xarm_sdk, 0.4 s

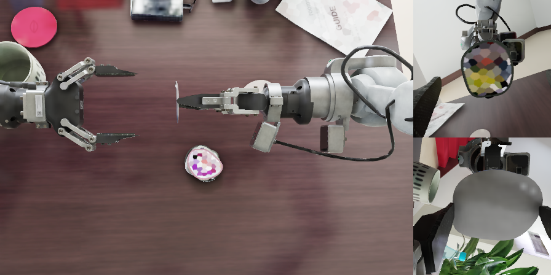R 375 -41 213, 0 100 -1, -28 1 96, 70. L 368 28 220, -2 -100 9, -97 0 -26, 83. Camera 156 -20 872, 24 -8 -97, -2 -100 8
right.set_servo_cartesian([374.8, -41.2, 212.5, 90.5, 16.3, -180.0])
right.set_gripper_position(591)
left.set_servo_cartesian([368.4, 28.5, 219.5, -70.3, -74.1, 159.6])
left.set_gripper_position(706)

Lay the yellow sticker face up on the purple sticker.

right.set_servo_cartesian([369.8, -24.0, 217.5, 83.7, 14.5, -183.2])
right.set_gripper_position(507)
left.set_servo_cartesian([368.4, 4.6, 219.4, -69.7, -74.1, 158.8])
left.set_gripper_position(709)
